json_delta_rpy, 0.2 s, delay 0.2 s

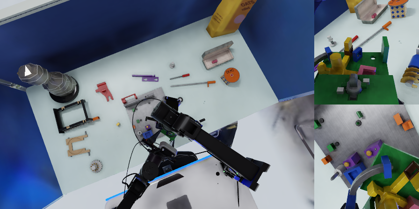R 317 -68 184, 16 22 -96, -54 -79 -27, 7. L 259 -69 150, 59 -74 -32, -80 -53 -27, 68. Camera 284 -35 968, 14 -6 -99, -37 -93 0

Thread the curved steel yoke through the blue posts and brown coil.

{"right": {"position": {"x": 2.6, "y": -2.2, "z": -0.5}, "rotation": {"roll": 0.6, "pitch": 0.9, "yaw": -3.8}, "grip": 0.00}, "left": {"grip": 0.30}}
